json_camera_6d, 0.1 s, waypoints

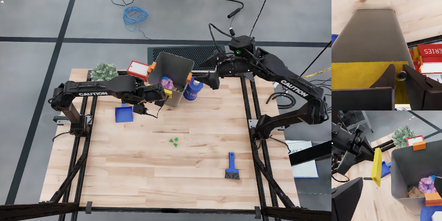R 134 -152 790, -86 4 51, 32 -73 60, 79. L -74 -81 886, 20 -16 97, -94 -31 14, 7. Camera 1031, 0 -40 -92
{"right": {"position": [0.134, -0.152, 0.790], "rotation": [-0.394, -0.682, -0.616, 0.324, -0.731, 0.601], "gripper": 0.079}, "left": {"position": [-0.074, -0.081, 0.886], "rotation": [-0.277, 0.937, 0.214, -0.940, -0.310, 0.140], "gripper": 0.007}}

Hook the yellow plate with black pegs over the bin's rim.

{"right": {"position": [0.133, -0.152, 0.790], "rotation": [-0.402, -0.674, -0.620, 0.315, -0.737, 0.598], "gripper": 0.080}, "left": {"position": [-0.065, -0.088, 0.892], "rotation": [-0.285, 0.932, 0.224, -0.937, -0.320, 0.142], "gripper": 0.000}}
